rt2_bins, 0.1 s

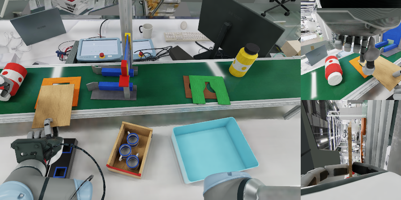R 506 347 206, 99 8 9, 8 2 -100, 3, tips -25 110 199, -22 129 203, -33 93 138, -54 91 136, -77 93 132. L 528 477 321, 1 0 -100, 88 -47 1, 21, tips 4 109 195, 7 149 198, 21 107 130, 41 110 127, 63 116 119. Camera 182 11 825, 56 -6 -83, -4 -100 5

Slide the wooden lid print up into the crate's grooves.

0 128 124 130 133 125 137 255 128 128 128 128 128 128 128 128 128 128 128 128 128 128 128 128 128 128 128 128 128 188 128 128 128 128 128 128 128 128 128 128 128 128 128 128 128
